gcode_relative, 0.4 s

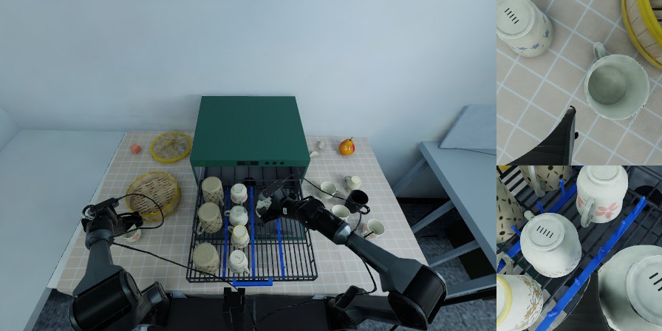R 283 -57 199, 49 44 -76, 66 -75 -1, 64. L 218 448 120, 28 19 -94, 55 -83 0, 88. Camera -97 12 897, 62 0 -78, 2 -100 2

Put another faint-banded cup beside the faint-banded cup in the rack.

T1 G91 G1 X1.1 Y-1.3 Z-38.2 A0.1 B0.6 C-0.6 S51.6
T2 G91 G1 X16.0 Y9.2 Z-47.5 A-0.6 B-0.8 C0.6 S89.2
